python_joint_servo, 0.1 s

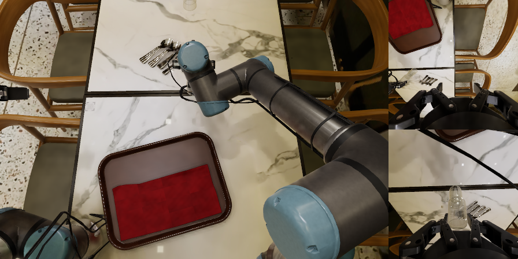R joints 116 -69 99 -146 -103 25, 588 -13 173, 48 -2 -88, 3 100 0, 55. L joints 72 -126 113 -102 -82 -15, 369 445 407, 45 1 -89, 2 100 2, 88. Camera 74 -1 974, 32 -1 -95, -2 -100 1
right.servo_j([2.032, -1.205, 1.732, -2.542, -1.800, 0.440])
right.gripper.move(0.055)
left.servo_j([1.256, -2.205, 1.967, -1.780, -1.423, -0.255])
left.gripper.move(0.088)

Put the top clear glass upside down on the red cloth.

right.servo_j([2.030, -1.242, 1.694, -2.470, -1.801, 0.442])
right.gripper.move(0.014)
